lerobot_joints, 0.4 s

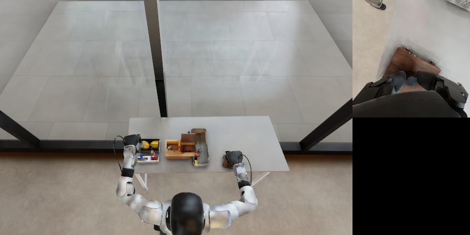R joints -29 -60 50 26 -22 -1 -13, 342 -267 26, 4 8 -100, 93 37 7, 15, tips -19 88 122, -17 111 114, -53 60 56. L joints -35 57 -21 17 22 19 -26, 372 278 124, 6 -18 -98, 100 0 6, 47, tips 4 54 129, 5 110 133, 42 40 59. Camera -97 22 1204, 53 4 -85, 5 -100 -1
{"right_j1.pos": -29.0, "right_j2.pos": -60.4, "right_j3.pos": 49.9, "right_j4.pos": 26.4, "right_j5.pos": -21.6, "right_j6.pos": -0.6, "right_j7.pos": -13.3, "right_grip.pos": 16, "right_thumb_x.pos": -18.5, "right_thumb_y.pos": 88.5, "right_thumb_z.pos": 121.7, "right_index_x.pos": -17.0, "right_index_y.pos": 111.2, "right_index_z.pos": 114.2, "right_middle_x.pos": -53.3, "right_middle_y.pos": 59.9, "right_middle_z.pos": 56.4, "left_j1.pos": -34.5, "left_j2.pos": 57.5, "left_j3.pos": -21.3, "left_j4.pos": 17.2, "left_j5.pos": 21.8, "left_j6.pos": 18.8, "left_j7.pos": -26.1, "left_grip.pos": 50, "left_thumb_x.pos": 4.4, "left_thumb_y.pos": 54.1, "left_thumb_z.pos": 128.9, "left_index_x.pos": 4.6, "left_index_y.pos": 109.9, "left_index_z.pos": 133.1, "left_middle_x.pos": 42.3, "left_middle_y.pos": 40.3, "left_middle_z.pos": 58.5}

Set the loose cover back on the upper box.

{"right_j1.pos": -29.0, "right_j2.pos": -60.4, "right_j3.pos": 49.9, "right_j4.pos": 26.4, "right_j5.pos": -21.6, "right_j6.pos": -0.4, "right_j7.pos": -13.3, "right_grip.pos": 0, "right_thumb_x.pos": -18.5, "right_thumb_y.pos": 88.5, "right_thumb_z.pos": 121.7, "right_index_x.pos": -17.0, "right_index_y.pos": 111.3, "right_index_z.pos": 114.3, "right_middle_x.pos": -53.3, "right_middle_y.pos": 59.9, "right_middle_z.pos": 56.3, "left_j1.pos": -13.1, "left_j2.pos": 79.2, "left_j3.pos": -2.9, "left_j4.pos": 8.0, "left_j5.pos": 4.6, "left_j6.pos": -3.1, "left_j7.pos": -34.6, "left_grip.pos": 57, "left_thumb_x.pos": 4.3, "left_thumb_y.pos": 54.5, "left_thumb_z.pos": 128.9, "left_index_x.pos": 4.6, "left_index_y.pos": 109.7, "left_index_z.pos": 133.0, "left_middle_x.pos": 42.3, "left_middle_y.pos": 40.3, "left_middle_z.pos": 58.4}
